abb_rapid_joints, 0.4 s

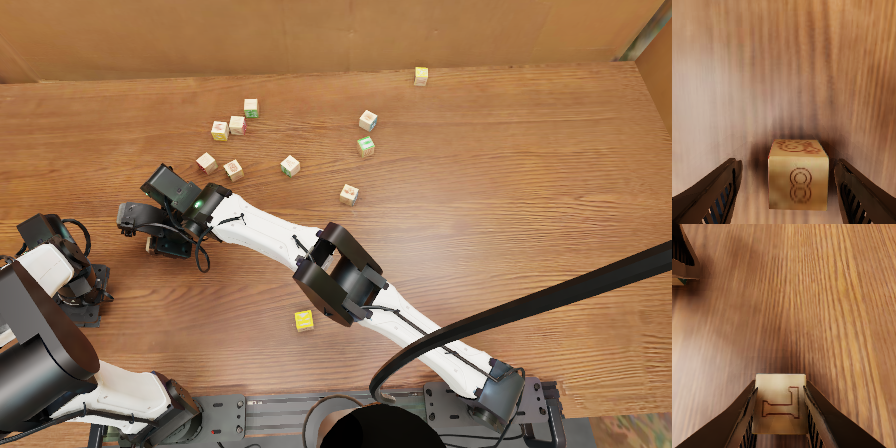R joints 56 162 145 -36 -23 -26, 320 338 23, -1 69 -73, 100 -1 -1, 29. L joints 35 94 43 -29 -17 -54, 206 450 20, -2 32 -95, 100 1 -2, 59. Camera -16 5 815, 42 -3 -91, -5 -100 1
T_ROB_R: MoveAbsJ [55.8,162.5,145.0,-35.5,-22.8,-25.6], vmax, fine, tool0;
T_ROB_R: g_MoveTo 28.9;
T_ROB_L: MoveAbsJ [35.2,94.2,43.0,-29.0,-16.6,-54.2], vmax, fine, tool0;
T_ROB_L: g_MoveTo 58.7;

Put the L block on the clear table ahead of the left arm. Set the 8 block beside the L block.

T_ROB_R: MoveAbsJ [55.8,162.5,144.9,-35.3,-22.8,-25.6], vmax, fine, tool0;
T_ROB_R: g_MoveTo 0.0;
T_ROB_L: g_MoveTo 55.9;
